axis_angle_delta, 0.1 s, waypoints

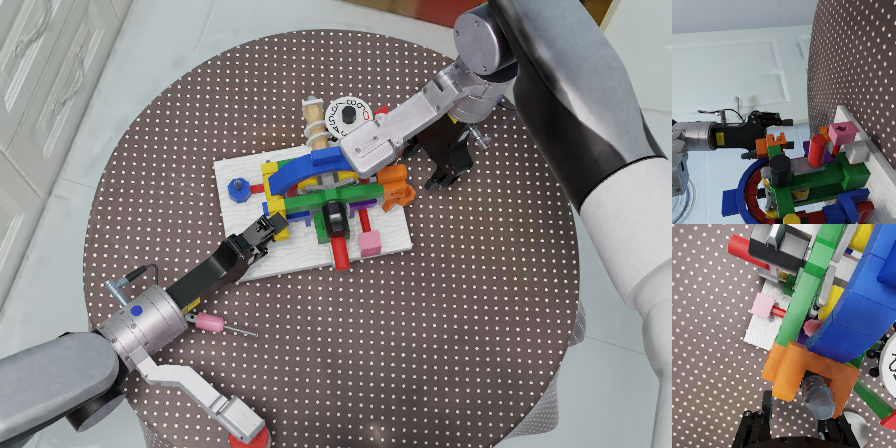R 533 -81 94, -12 21 -97, 80 60 3, 37. L 434 81 122, 70 -70 -13, -4 15 -99, 16. Camera 123 -6 1075, 32 2 -95, 6 -100 0

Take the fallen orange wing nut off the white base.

right position: -0.8 0.7 -2.0; rotation: 0.44 0.86 -0.26 0.9; gripper: 3.8
left position: 0.0 0.0 0.0; rotation: 0.00 0.08 -1.00 0.5; gripper: 0.0
